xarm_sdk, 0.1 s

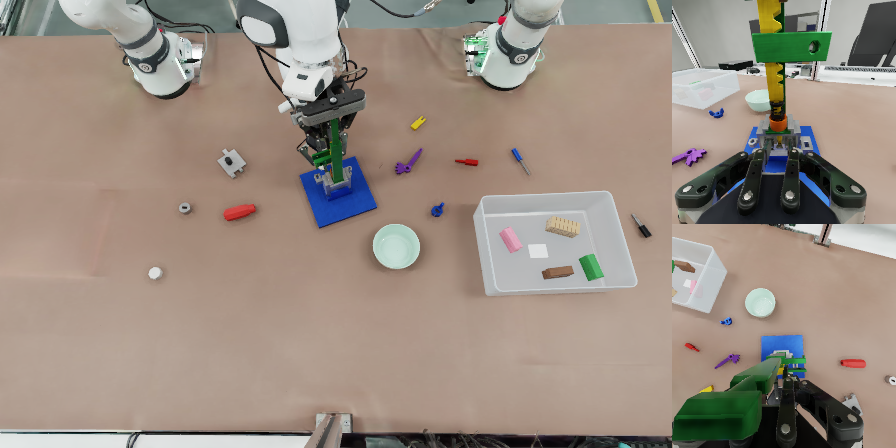R 381 11 245, 24 9 -97, 34 -94 0, 18. L 370 5 71, 84 31 -45, 35 -94 0, 26. Camera 871 50 1022, -35 -4 -94, 0 100 -4
right.set_servo_cartesian([381.4, 10.5, 244.6, 179.9, -14.7, 20.2])
right.set_gripper_position(177)
left.set_servo_cartesian([370.0, 4.6, 71.4, 179.8, -63.4, 20.9])
left.set_gripper_position(261)

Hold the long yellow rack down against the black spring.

right.set_servo_cartesian([381.4, 10.5, 244.6, 179.9, -14.6, 20.2])
right.set_gripper_position(0)
left.set_servo_cartesian([350.7, -1.3, 86.6, 179.5, -63.3, 22.1])
left.set_gripper_position(263)
